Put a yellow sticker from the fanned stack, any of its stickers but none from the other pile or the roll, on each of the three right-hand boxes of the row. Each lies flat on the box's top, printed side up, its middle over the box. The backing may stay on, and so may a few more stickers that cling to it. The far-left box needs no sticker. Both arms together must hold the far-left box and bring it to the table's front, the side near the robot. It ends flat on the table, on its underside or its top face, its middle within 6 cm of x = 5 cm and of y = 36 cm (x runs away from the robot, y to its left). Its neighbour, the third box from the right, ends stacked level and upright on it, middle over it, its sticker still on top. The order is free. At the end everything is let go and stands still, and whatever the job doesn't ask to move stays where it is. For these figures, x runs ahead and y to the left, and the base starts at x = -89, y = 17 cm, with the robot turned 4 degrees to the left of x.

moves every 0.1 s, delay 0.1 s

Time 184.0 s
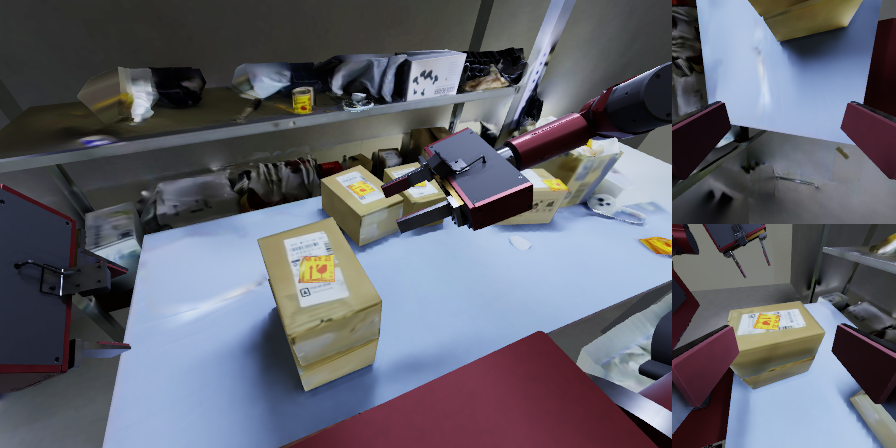C542 R518569334410541487486500599076e660521325 L431581298512592537536531412092e393467213 E478542

hold
hold
hold
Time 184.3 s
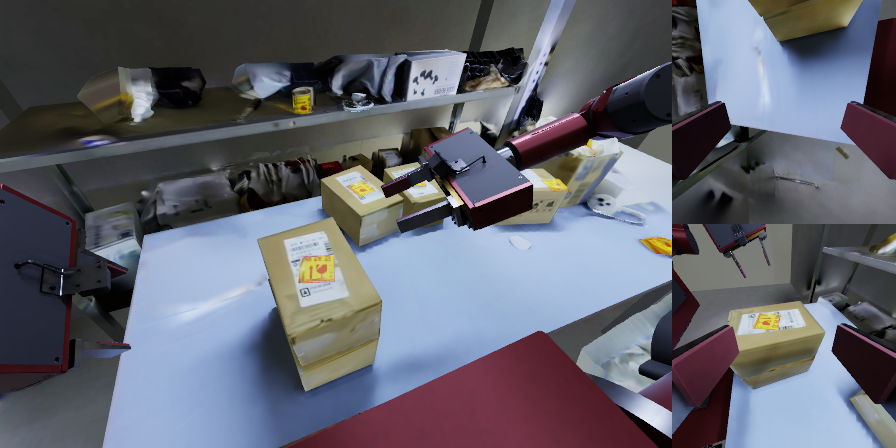C542 R518569334410541487486500599076e660521325 L431581298512592537536531412092e393467213 E478542

done
